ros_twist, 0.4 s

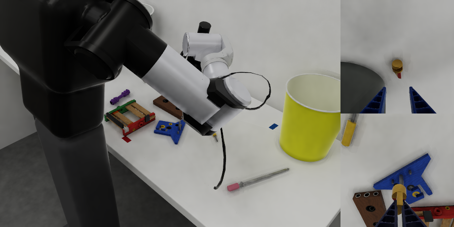R 311 -125 107, 0 17 -98, -100 6 1, 8. L 418 464 72, 21 27 -94, -78 62 0, 33. Camera -364 -746 822, 54 56 -62, 72 -70 -1

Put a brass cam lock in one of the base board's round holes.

right_twist: {linear: {x: 0.093, y: 0.231, z: -0.026}, angular: {x: -0.01, y: 0.00, z: -0.29}}
right_gripper: {position: 0.000}
left_twist: {linear: {x: 0.000, y: 0.000, z: 0.000}, angular: {x: 0.00, y: 0.00, z: 0.00}}
left_gripper: {position: 0.034}
